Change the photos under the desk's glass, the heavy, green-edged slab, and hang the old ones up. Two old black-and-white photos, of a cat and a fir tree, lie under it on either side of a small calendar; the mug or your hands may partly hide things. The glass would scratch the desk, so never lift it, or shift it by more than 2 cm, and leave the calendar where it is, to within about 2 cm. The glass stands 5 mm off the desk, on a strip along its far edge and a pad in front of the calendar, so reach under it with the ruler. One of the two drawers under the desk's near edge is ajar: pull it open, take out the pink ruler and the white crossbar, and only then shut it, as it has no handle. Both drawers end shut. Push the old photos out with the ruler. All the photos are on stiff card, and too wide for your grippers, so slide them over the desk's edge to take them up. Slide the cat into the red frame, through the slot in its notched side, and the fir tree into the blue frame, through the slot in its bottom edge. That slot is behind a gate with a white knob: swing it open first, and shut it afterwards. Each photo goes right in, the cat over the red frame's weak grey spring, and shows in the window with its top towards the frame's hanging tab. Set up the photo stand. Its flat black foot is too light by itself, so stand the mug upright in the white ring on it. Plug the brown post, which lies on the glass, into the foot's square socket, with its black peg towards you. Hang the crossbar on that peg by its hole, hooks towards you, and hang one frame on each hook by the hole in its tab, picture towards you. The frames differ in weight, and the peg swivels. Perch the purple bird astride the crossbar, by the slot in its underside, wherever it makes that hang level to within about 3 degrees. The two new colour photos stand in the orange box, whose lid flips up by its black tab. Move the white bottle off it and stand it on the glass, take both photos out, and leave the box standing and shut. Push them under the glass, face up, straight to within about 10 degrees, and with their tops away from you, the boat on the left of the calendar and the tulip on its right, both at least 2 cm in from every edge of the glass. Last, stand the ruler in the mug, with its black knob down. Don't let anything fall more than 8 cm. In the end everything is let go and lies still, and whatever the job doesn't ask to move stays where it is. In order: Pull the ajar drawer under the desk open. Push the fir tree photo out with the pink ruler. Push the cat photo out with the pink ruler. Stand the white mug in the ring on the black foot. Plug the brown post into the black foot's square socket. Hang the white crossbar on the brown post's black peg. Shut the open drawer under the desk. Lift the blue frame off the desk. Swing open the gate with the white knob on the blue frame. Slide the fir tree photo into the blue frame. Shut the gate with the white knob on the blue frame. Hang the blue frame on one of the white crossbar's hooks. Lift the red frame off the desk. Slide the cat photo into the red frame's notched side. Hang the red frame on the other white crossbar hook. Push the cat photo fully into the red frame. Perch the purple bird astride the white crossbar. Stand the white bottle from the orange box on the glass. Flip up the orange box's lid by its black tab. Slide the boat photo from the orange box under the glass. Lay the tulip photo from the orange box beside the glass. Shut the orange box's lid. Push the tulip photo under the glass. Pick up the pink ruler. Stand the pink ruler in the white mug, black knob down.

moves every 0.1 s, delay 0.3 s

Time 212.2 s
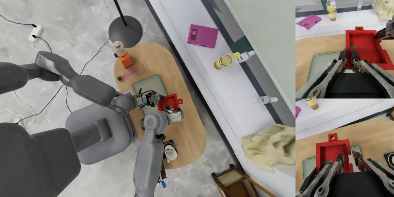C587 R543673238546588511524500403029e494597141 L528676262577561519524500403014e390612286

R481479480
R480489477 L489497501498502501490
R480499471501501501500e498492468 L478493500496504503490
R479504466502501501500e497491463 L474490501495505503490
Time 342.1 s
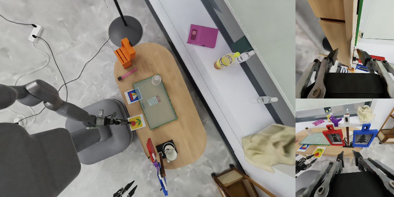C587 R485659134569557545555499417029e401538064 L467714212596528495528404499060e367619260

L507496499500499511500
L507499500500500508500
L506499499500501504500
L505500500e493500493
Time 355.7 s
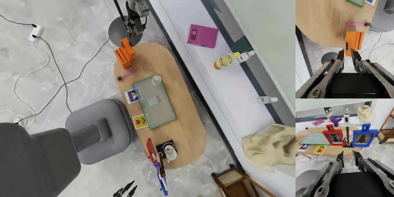C587 R485659134569557545555499417029e401538064 L473658351480597486419476446021e414546327

L498509502e508497498
L497504503
L498501502
hold
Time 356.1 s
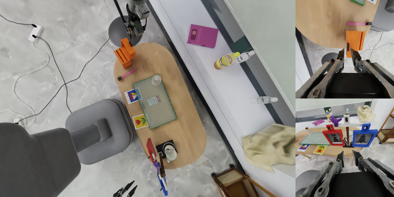C587 R485659134569557545555499417029e401538064 L473661352480597486418476447021e416547327

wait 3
L496508499
L494513497
L491515496
L493513496500500501500
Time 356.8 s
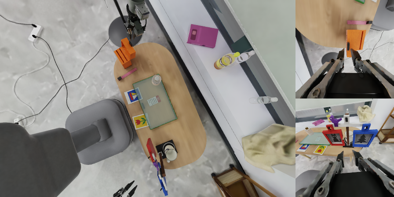C587 R485659134569557545555499417029e401538064 L472662352480597487418476448021e417546326

L495508497
L496507497
L497507498
L496509498e505499498
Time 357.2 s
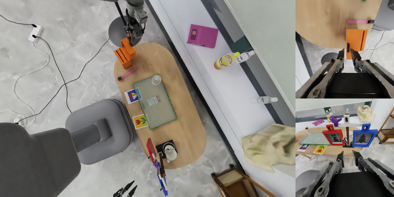C587 R485659134569557545555499417029e401538064 L471666352480597487418476447021e416548326

L497509498e506498498
L497507500
L499504500
L499503499
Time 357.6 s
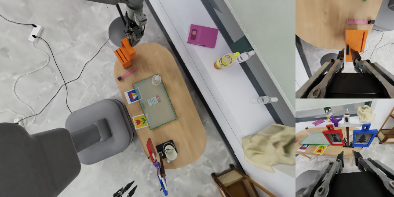C587 R485659134569557545555499417029e401538064 L470669351480597487419476447021e417548326

L499502499
L499502499
hold
hold
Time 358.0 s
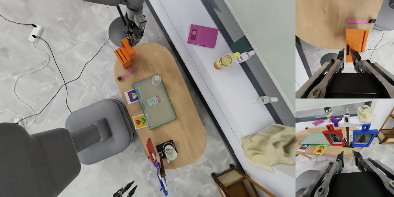C587 R485659134569557545555499417029e401538064 L469671351480597487419476447021e418548326

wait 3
L500500500500499500480
L500500500500499500480
L500500500500500500488
L500499500500500500493
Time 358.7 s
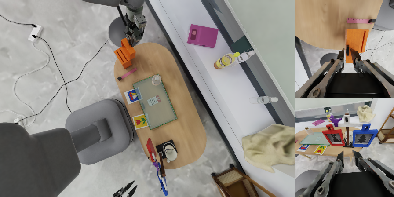C587 R485659134569557545555499417029e401538064 L469671351479597487419476447017e418548326

L500499500500500500493
L500499500500500500493
L496497498504500495493
L493494496507500490493
L489492491508501486493
L489492486508501484493
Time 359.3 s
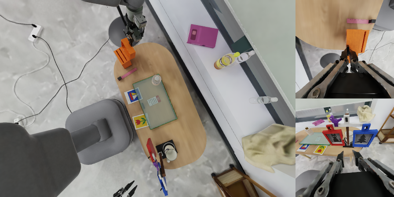C587 R485659134569557545555499417029e401538064 L469671351481597488419478446008e415548326

L488493484508502484493
L488494483509502484493
L487495482509501484493
L487496482508501484493
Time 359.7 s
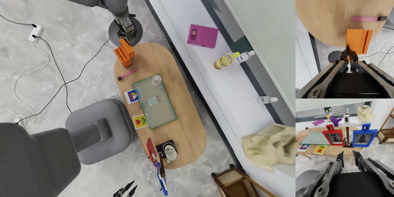C587 R485659134569557545555499417029e401538064 L465668351502600503417503444008e393541331

L486498482508501484493
L486499483508501484493
L485501483509501485493
L485502484509501485493
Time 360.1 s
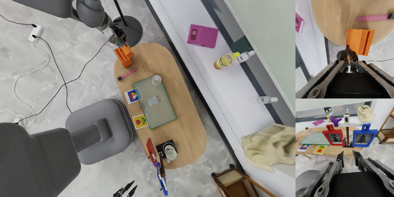C587 R485659134569557545555499417029e401538064 L461666347525595518421531447008e371539329

L484504485508501485493
L483505487509500485493
L483507487509500485493
L483508487509500485493
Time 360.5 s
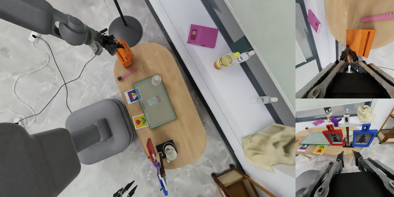C587 R485659134569557545555499417029e401538064 L457666343547582531431557455008e360538326

L484510488509501485493
L485512490509501486493
L485514492509500486493e524537502
L485514492510500485493e522545497
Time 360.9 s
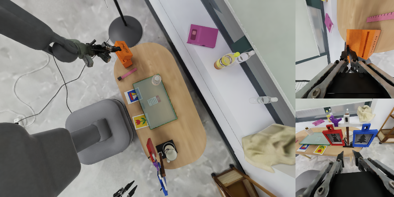C587 R485659134569557545555499417029e401538064 L452667340565563543448578465008e362541326

L485515493510500485493
L487515494509501486493
L491511498506500492493
L493509500506500494493
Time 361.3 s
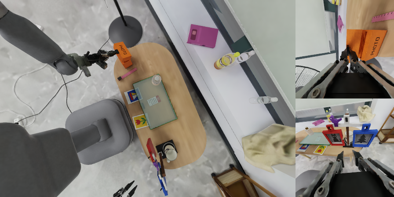C587 R485659134569557545555499417029e401538064 L447670336577539550469592478008e372556327

L494509500506500492493e492530485
L495509499505500492493e484530483
L494508501504499494493
L494508501504499495493
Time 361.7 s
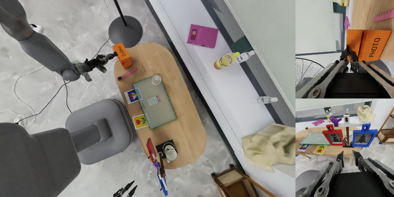C587 R485659134569557545555499417029e401538064 L445673334582522553482598487008e377571323

L494508501504499494493
L494508501505499493493
L494507502504499495493
L495504504
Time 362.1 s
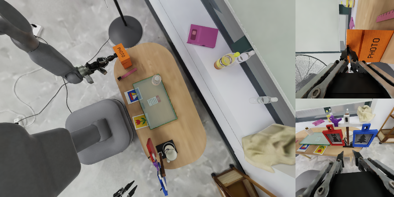C587 R485659134569557545555499417029e401538064 L444675333584509553493600494008e371581316

L496502504
L498502502
L498502502
L498502502
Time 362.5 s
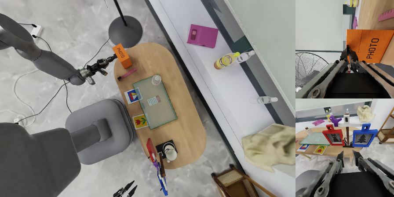C587 R485659134569557545555499417029e401538064 L443677333584502554499600498008e365588309

L498502501
L498502501
L499502501
L499502501
L499502501
L499502501
L499502501
R498508513498501505540 L499502501499499501514
R495516526496502509540 L499502501499499501513
R498507526499501505540 L499501500500500500510
R498508526499501505526 L496497497e485500494
R495516527495501509515 L492497494e480500492
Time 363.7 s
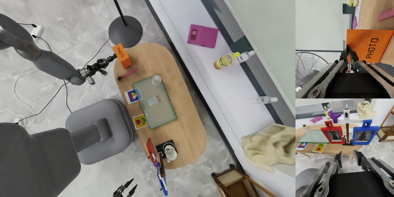C587 R483663135566563542554499416048e401540064 L442678333584503554498600498013e364588309

R496514536496501509506 L488498496
R498512537497502509500 L490498493
R497514536497503509500 L492497492
R498513536497502508500 L492497492e482499491
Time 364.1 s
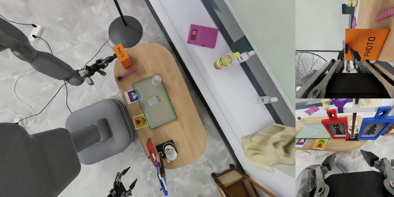C587 R481669145559572536552500415082e402548065 L439678332584503554498600498019e360588307

R497514537497502509500 L496497494e481500490
R498515537497502509500 L497497500
R499513537497502508500 L501497501
R499514536497502508500 L502497499
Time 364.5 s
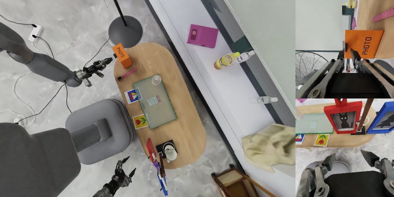C587 R477676157549583528549501413083e402565069 L436678329584503554498600498019e356588305

R499516537497503509500e517550529 L502498499e489500493
R499516535496503509500e529547526 L502498499e486500491
R503514536496501508500 L500497502
R505515538497501508500 L501497501
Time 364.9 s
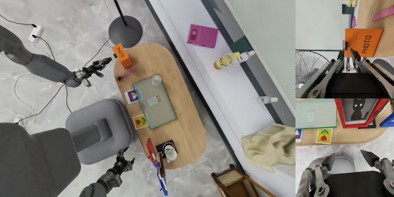C587 R475684169537591521546501411083e403584080 L435678329584503554498600498019e353589303

R508514536496500507500e561534524 L502497500
R512514534496500507500e558530529 L501497499e490500493
R516513534496500506500 L501498499e488500491
R517512534496501505500 L499498501
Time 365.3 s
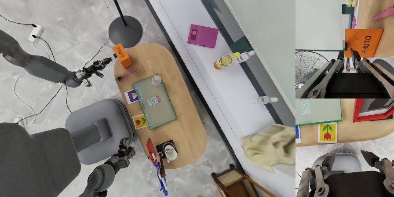C587 R473690183524596513542502409083e418601091 L435678330584503554498600498019e350589301

R517511534497501506500e544519537 L501498501
R521511532497501506500e546514536 L502498500
R525510530496501504500 L502498500e491500493
R523511531497501504500 L501498500e489501491
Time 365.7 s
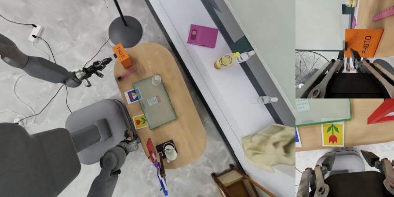C587 R476696195513599507540501409083e436612104 L435678329584503554498600498019e347589298

R519511530498501505500e537504536 L499498502
R520509524497501504500e538499531 L500498500
R517506516497500502500 L501498499
R510510510 L501498499
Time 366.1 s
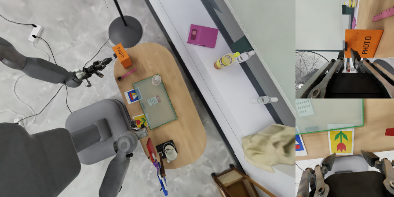C587 R483701208504600503539501408083e450617119 L435678329584503554498600498019e345590296

R504514505499500501500e521494506 L502498500e492501492
R502514503e525491503 L502498500e490501491
R507511500 L499498502
R504509501
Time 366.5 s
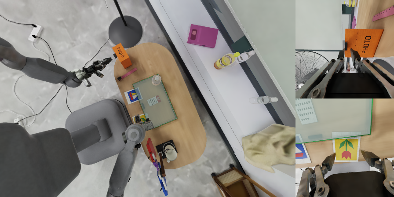C587 R487705214501600501538500407083e459616128 L436678329584503554498600498019e345590296

R501506501e519492501
R501505501e523489500
R505506497 Le493501493
R502508498 Le492501491
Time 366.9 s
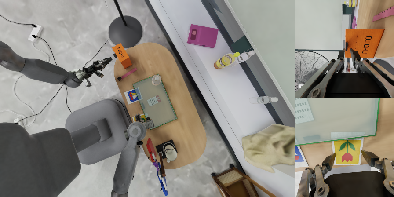C587 R488709215500600500538500407083e465614129 L435677329584503554498600498019e343590293

R500508499e516492502
R501505500e522489502
R502502499
R501502499
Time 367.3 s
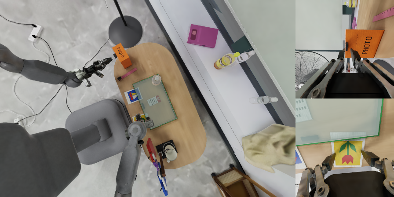C587 R488711215501600500538500407083e471612129 L436677329584502554498600498019e341591291

R501502498
R501502498
R501502498
R501502498
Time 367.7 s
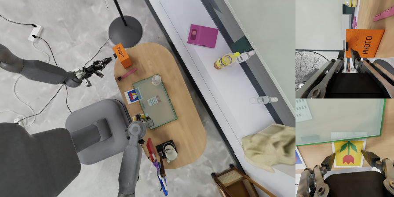C587 R488712216501600500538500408085e476609129 L436677329584502554498600498019e341591291

R501502498
R501502498
R501502498
R501502498
R501502498
R501502498
R501502498
R501502498498500500500
R501502498e510495503
R501502498e510494501
R502502498
R501502498
R501502497
R501502497
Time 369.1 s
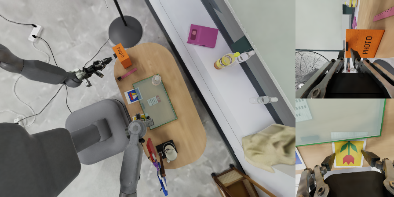C587 R488712216501600499539499408085e478608130 L436677329584502554499600498019e341591291

R501502498
R501502498
R501502497
R501502497
R501502498
R501502498
R500502497500494500500
R498504497500487500500
R497505496500485500500
R496505496500485500500e525483502
R496504495499484500500e529479504
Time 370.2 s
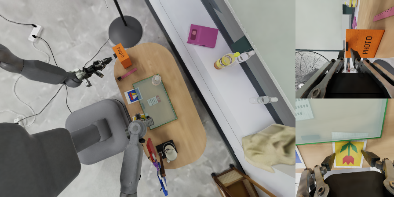C587 R488712216501600499544499410085e479607131 L436677329584502554499600498019e341591291

R497501495499483500500
R498501496499484500500
R498502496499484500500e519484506
R498502497500484500500e523481508
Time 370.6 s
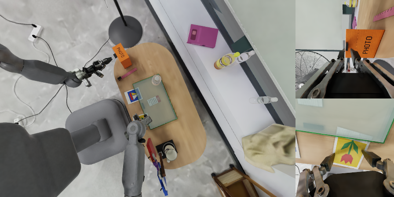C587 R487712216501600500564499423087e487602132 L436677329584502554499600498019e341591291

R498501496500484500500
R498501497500484499500
R498500498499484499500e526472519
R499500499499490500500e518481515
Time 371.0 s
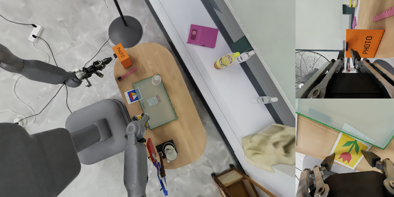C587 R486712215500600500580500439086e494595134 L436677329584502554499600498019e341591291

R501501498499496500500
R501501498
R501501498
R501503498
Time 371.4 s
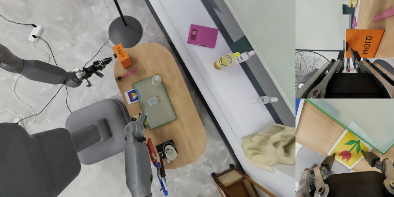C587 R484712215500600500589499454085e501588139 L436677329584502554499600498019e341591291

R501505498
R500500500
hold
hold
hold
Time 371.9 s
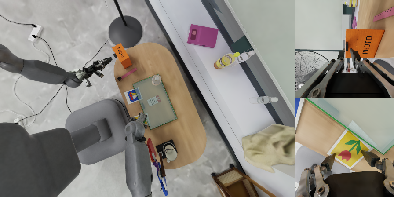C587 R484712215500600499589499454085e501588139 L436677329584502554499600498019e341591291

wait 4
R499485499501501500500
R499469499
R496473497506507501500e511479481
R492486494510513502500e507481473
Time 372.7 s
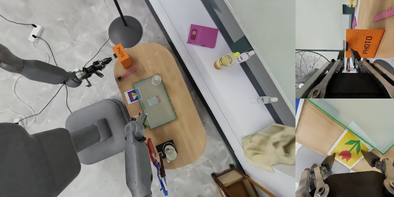C587 R484711214501600499589499454084e502587139 L436677329584502554499600498019e341591291

R489496483509514502500
R486498484510514502500
R483499486510515503500
R484499485510515503500
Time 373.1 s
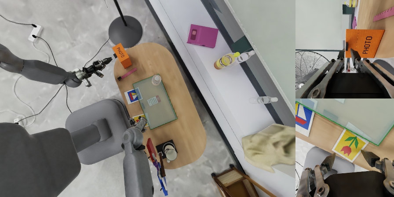C587 R483703213500600509582505442084e504582130 L436677329584502554499600498019e341591291

R485498486511515502500
R484499485510515503500
R483499485510515503500
R486499486510515502500
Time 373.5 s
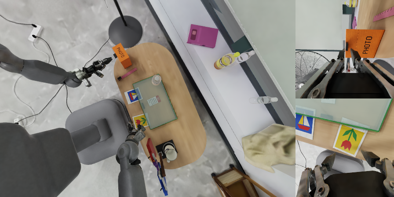C587 R478702208502597524567517428084e499582115 L436677329584502554499600498019e341591291

R484500485510515503500
R485500486510515503500
R487501488510515503500
R489502490510515503500
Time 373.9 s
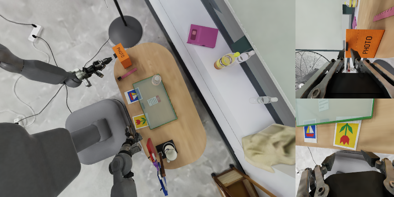C587 R474702203506592538549530418084e492581102 L436677329584502554499600498019e341591291

R491504492510515502500
R493506493509515502500
R494508497509515503500
R498508500510515502500
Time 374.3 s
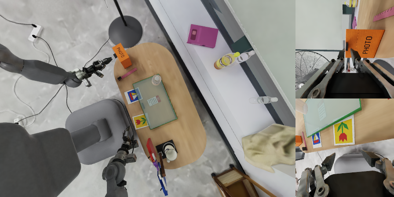C587 R470702200513585550529545416084e485582094 L436677329584502554499600498019e341591291

R499510502510515502500e473517494
R499511503510515502500e470519495
R500511504510516502500
R500511504510515502500
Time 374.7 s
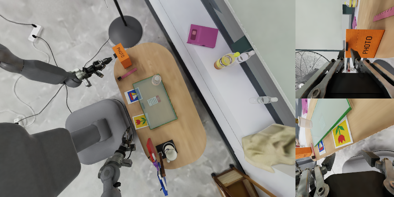C587 R469704200523578559509558419084e477586091 L436677329584502554499600498019e341591291

R501511505510515502500
R502511504509515502500e460521501
R501511505510515502500e455521502
R501511503510517502500
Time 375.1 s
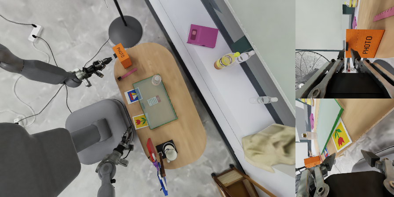C587 R470707202534569564490570429084e466594090 L436677329584502554499600498019e341591291

R501512503509516502500
R501511505510515502500
R510512507509513502500e462517514
R516512508506511501500e468515515
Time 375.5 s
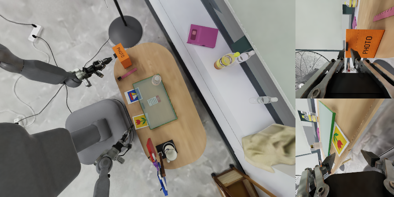C587 R471711205547561564473579445084e451602092 L436677329584502554499600498019e341591291

R517507504503508500500
R514505504
R514504504
R516503505
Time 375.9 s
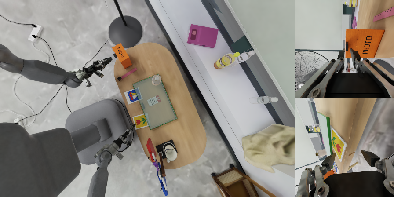C587 R475715208556555562464583459084e439608098 L436677329584502554499600498019e341591291

R513502505e495503504
R510502504e493502503
R507501501
R504504500
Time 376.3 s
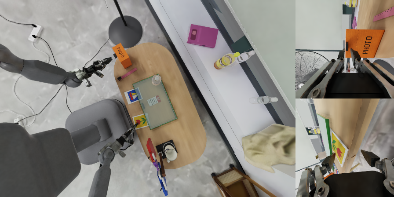C587 R479717210557555561463584459084e439610100 L436677329584502554499600498019e341591291

R502506500
R503506501
R504505501
R503502501e494502502
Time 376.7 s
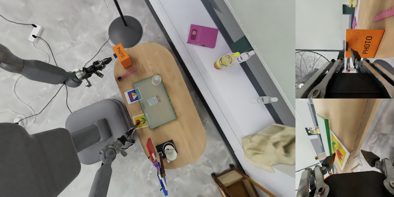C587 R481718210557555561463583459084e437610101 L436677329584502554499600498019e341591291

R503500500e494501500
hold
hold
hold
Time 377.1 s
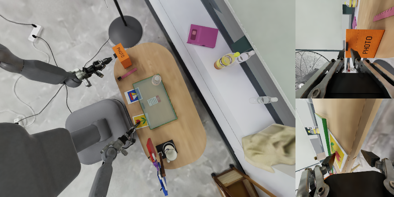C587 R482719211557555561463584460084e437611103 L436677329584502554499600498019e341591291

hold
R500501500
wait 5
R493501497
R486501494
R481501492
R480501492
R480501492
